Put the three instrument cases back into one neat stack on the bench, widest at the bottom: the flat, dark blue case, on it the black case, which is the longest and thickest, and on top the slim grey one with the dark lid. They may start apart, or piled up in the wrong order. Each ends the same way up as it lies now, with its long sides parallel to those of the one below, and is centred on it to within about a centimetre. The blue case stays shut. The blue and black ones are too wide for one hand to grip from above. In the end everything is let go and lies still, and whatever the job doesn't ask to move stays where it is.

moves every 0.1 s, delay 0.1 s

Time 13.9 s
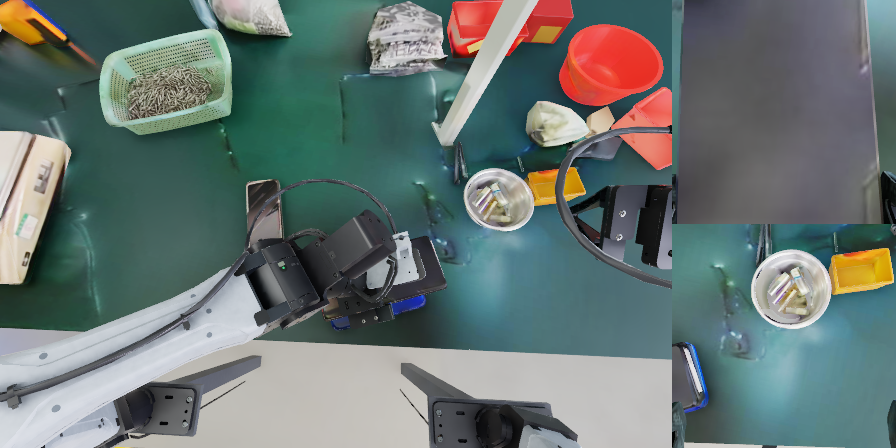C571 R579581281499588547600501500098 L520632271552584513525500403097

L494519492499500503490
L494520491499500503490
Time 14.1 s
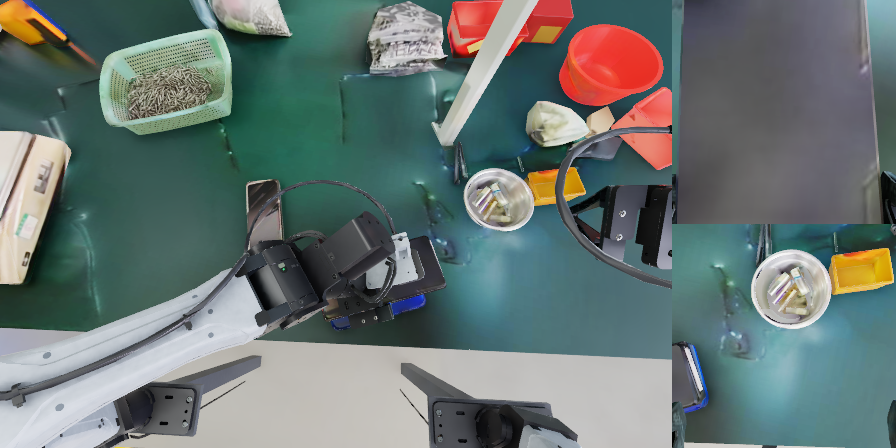C571 R579581281499588547600501500098 L519633271552584514525500403097

L495521491
L494519492498500503490
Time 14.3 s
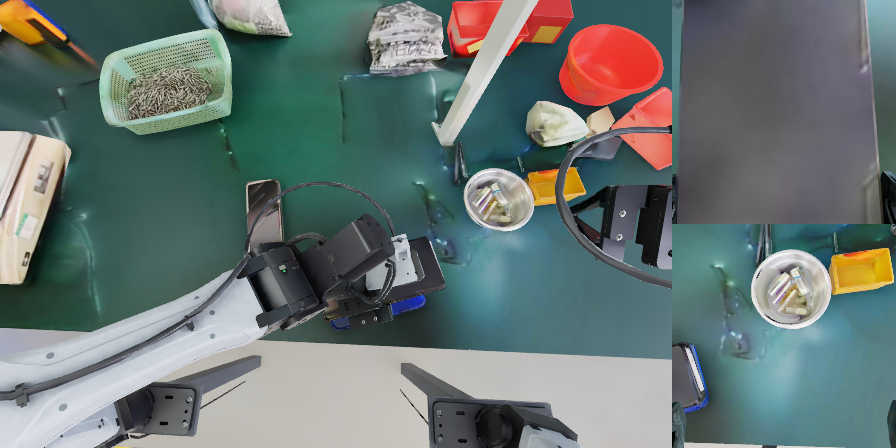C571 R579581281499588547600501500098 L520634271552584514525501403097

L494517492498500503490
L494516493498500503490
